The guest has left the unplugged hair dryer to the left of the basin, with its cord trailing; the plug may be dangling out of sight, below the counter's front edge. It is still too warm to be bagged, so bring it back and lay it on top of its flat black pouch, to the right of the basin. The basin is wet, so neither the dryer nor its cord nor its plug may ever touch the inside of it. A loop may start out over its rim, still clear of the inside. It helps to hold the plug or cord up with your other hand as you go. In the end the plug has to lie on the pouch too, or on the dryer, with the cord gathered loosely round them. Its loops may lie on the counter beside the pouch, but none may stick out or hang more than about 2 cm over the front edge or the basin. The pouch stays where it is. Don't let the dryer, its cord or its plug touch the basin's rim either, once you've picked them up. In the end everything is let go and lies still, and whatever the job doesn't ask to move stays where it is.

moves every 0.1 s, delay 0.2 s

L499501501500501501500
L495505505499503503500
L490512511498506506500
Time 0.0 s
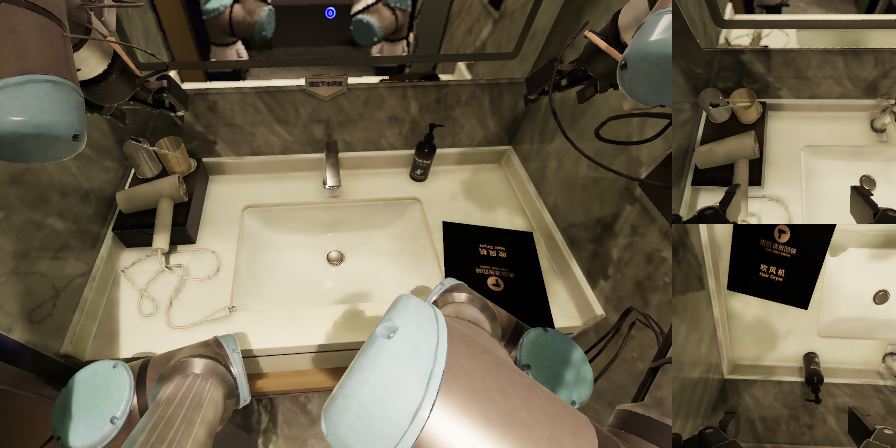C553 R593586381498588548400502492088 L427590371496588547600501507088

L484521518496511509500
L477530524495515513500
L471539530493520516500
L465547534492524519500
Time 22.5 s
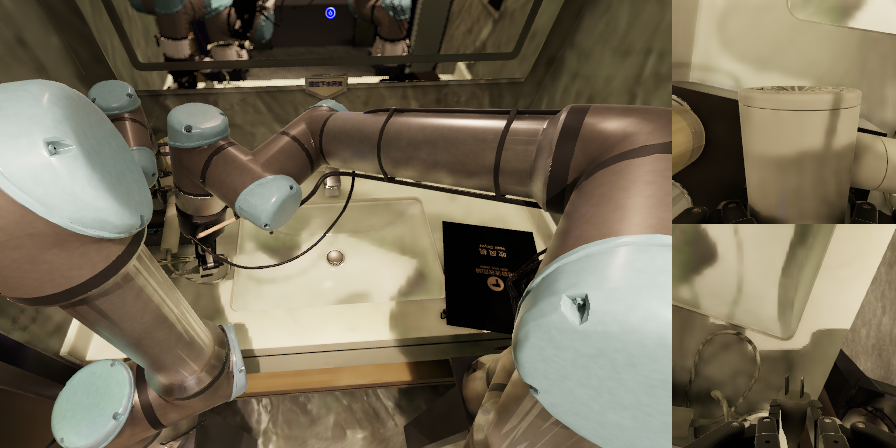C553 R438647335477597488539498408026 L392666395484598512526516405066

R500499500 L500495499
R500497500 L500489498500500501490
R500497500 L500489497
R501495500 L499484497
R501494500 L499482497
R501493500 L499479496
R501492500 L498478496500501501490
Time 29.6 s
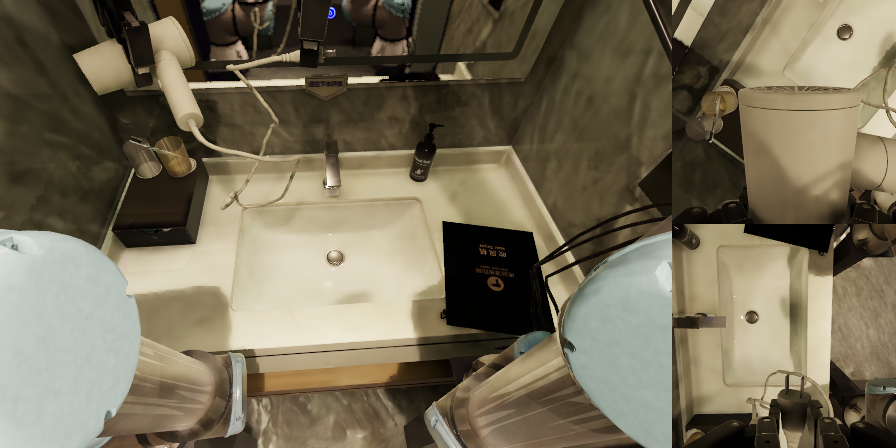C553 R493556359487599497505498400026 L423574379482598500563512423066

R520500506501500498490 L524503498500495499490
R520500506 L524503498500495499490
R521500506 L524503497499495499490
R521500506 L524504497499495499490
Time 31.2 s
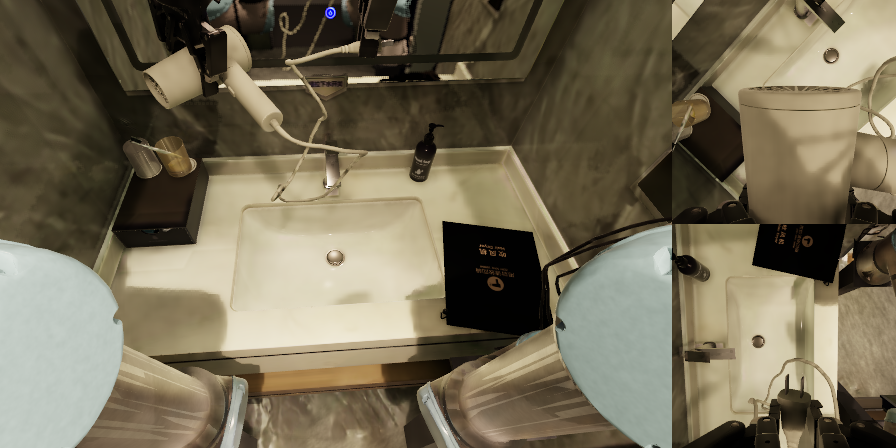C553 R512556366492600498504498400026 L447577377485599496575509434066

R520500505500500498490 L524504497500495499490
R520500505 L524504497499495499490
R520500506 L524504497499495499490
R520500506 L524504497499495499490
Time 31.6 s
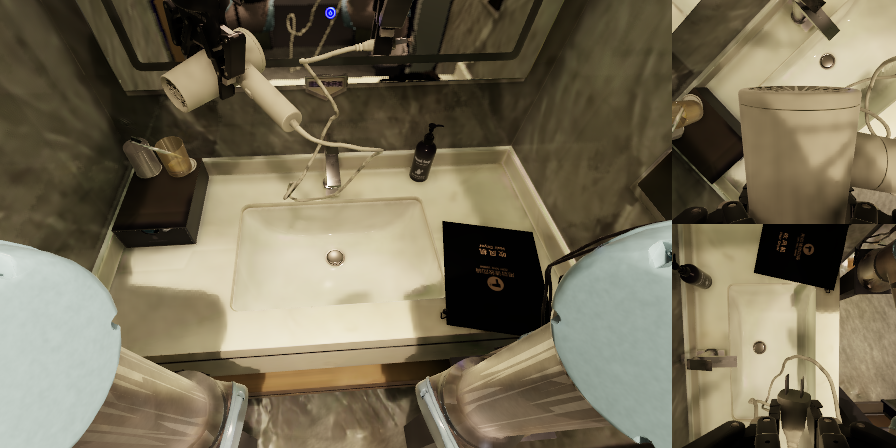C553 R516557368494600498504498400026 L452578376486599495577508437066

R520500506500501498490 L524504497499495499490
R521500506 L525504497500495499490
R521500506 L525504497500495499490
R520500505 L524504498500495499490
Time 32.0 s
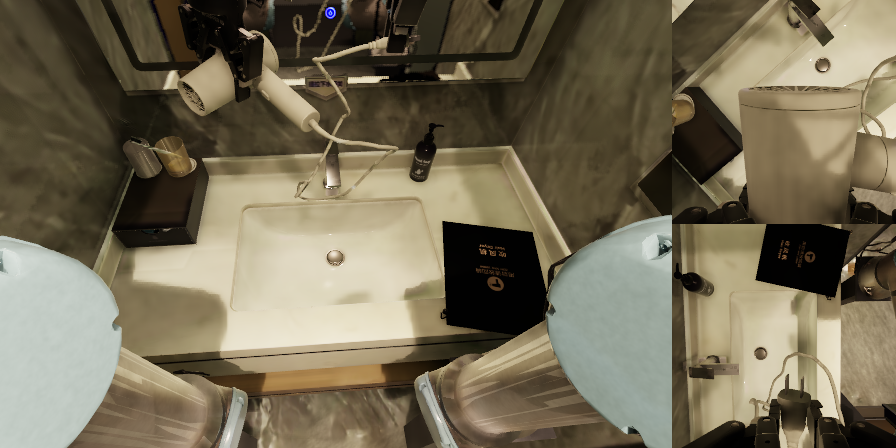C553 R521557370495600498504498400026 L458579376487599494580507440066

R520500505500500498490 L523504498500495499490
R520500505 L523504498500495499490
R520500505 L524504498499495499490
R520500506 L524505498499495499490
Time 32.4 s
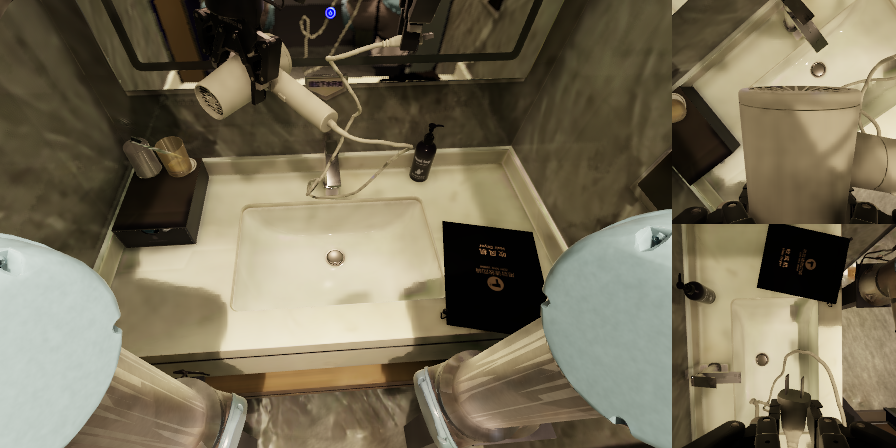C553 R526557371496600498504498400026 L464580375487599493582507444066

R520500506500500498490 L525505497499495499490
R520500506 L525505497499495499490
R521501506 L525505497500495499490
R520501505 L523504497500495499490
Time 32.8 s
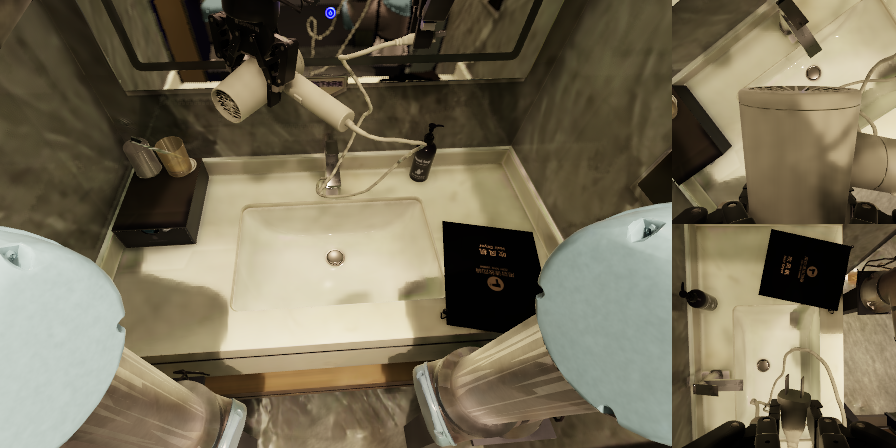C553 R530557373498600498504498400026 L469582375489599492585506447066

R520501505500500498490 L523504497500495499490
R519500505 L524504498500495499490
R520500506 L524504498500495499490
R520500506 L525504498500495499490
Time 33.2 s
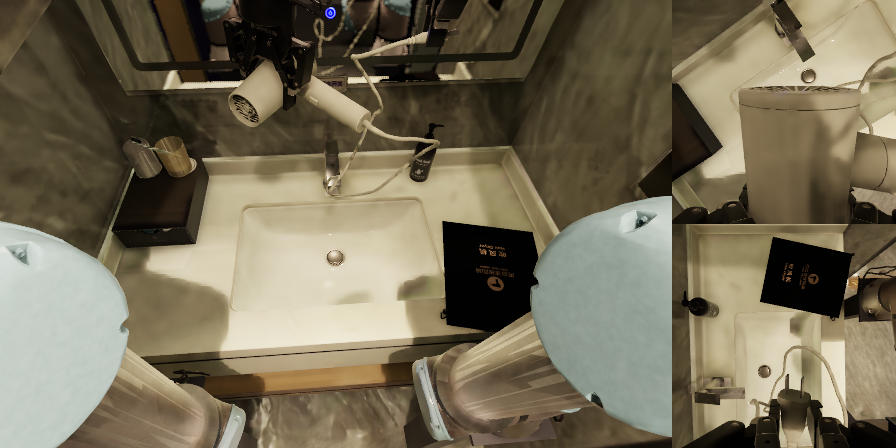C553 R535557375499600498504498400026 L475583374489599492587505451066

R520500506500500498490 L525505498499495499490
R520500506 L525505498499495499490
R520500506 L525505498499495499490
R519500505 L523504498499496499490
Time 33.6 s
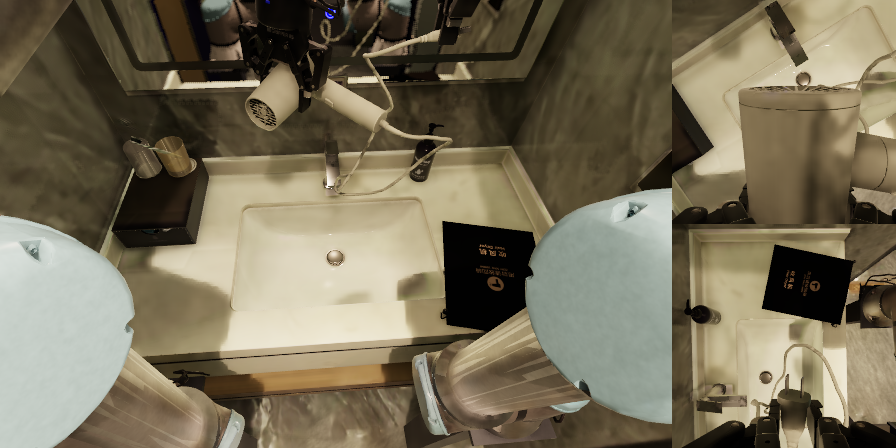C553 R539557376500600498504498400026 L481584374491599491589504454066

R519500505500501498490 L523504497500496499490
R520500505 L523505497500496499490
R520501505 L524505497500495498490
R520501506501501498490 L525505498500495498490
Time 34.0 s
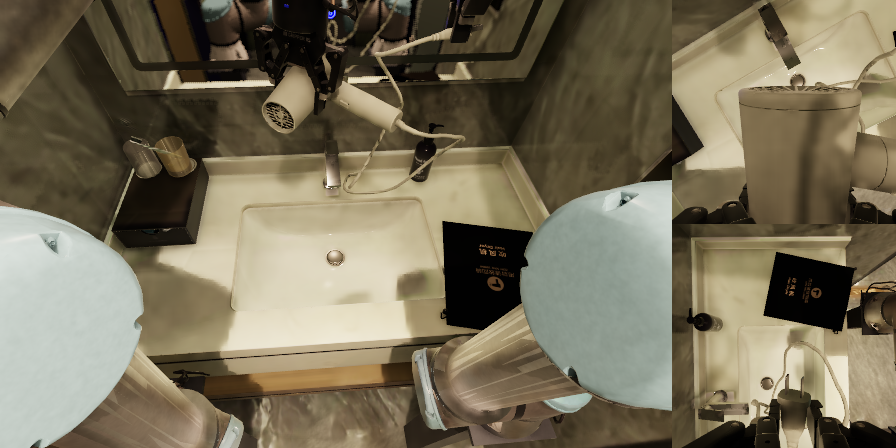C553 R544557378501600498503498400026 L487585373492599490591503458066

R520501506 L525505498500495498490
R520500506501500498490 L525505498500495498490
R520500506 L525505498500495499490
R519500506500500498490 L523505498500495499490
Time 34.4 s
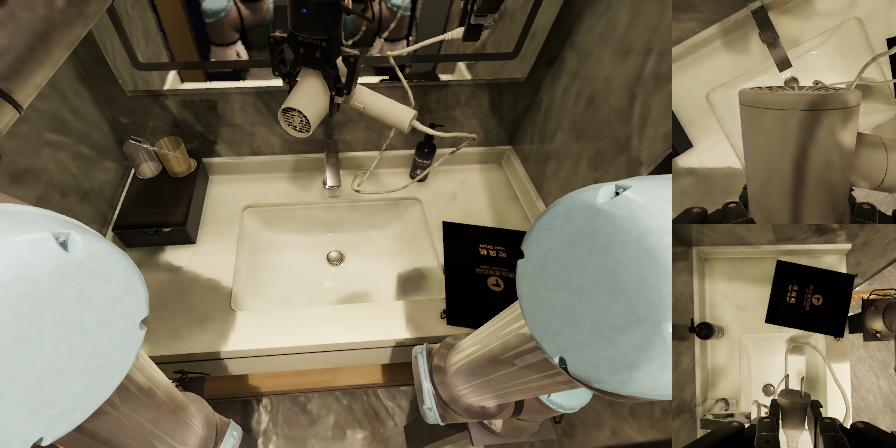C553 R549558380503600499502499400026 L492586373493599490592502461066

R519500506 L523505498500495499490
R520500506500500498490 L523505498500495499490
R520501506 L524505498500495499490
R520501507501500498490 L525505498500495499490
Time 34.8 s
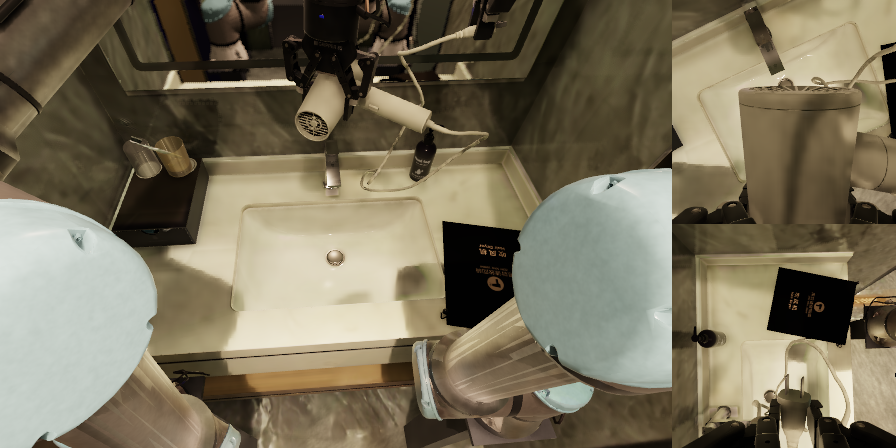C553 R553558381504600499502499400026 L498587373494599489594501465066

R520501507501501498490 L525505498500495498490
R520501506 L525505498500495498490
R520500506500501498490 L525506498500495498490
R519500505 L523505498500496499490
